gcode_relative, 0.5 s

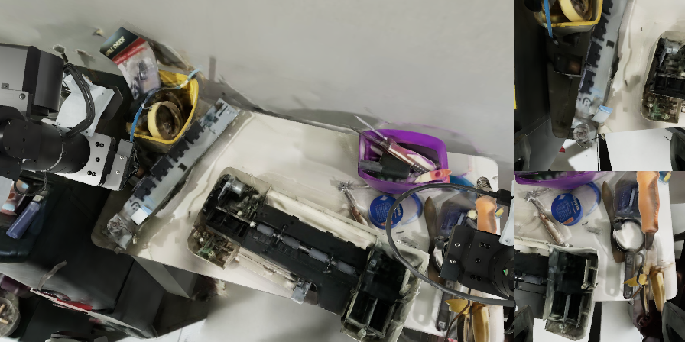R 273 -284 285, 45 0 -89, -3 -100 -2, 84. L 285 262 284, 42 -5 -91, -5 -100 3, 90. Camera 57 -33 816, 44 12 -89, 25 -97 0

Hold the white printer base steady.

T1 G91 G1 X-20.5 Y7.3 Z-69.7 A1.8 B1.9 C-4.1 S59.8
T2 G91 G1 X18.0 Y-43.1 Z-44.4 A0.4 B-0.5 C-3.4 S73.4
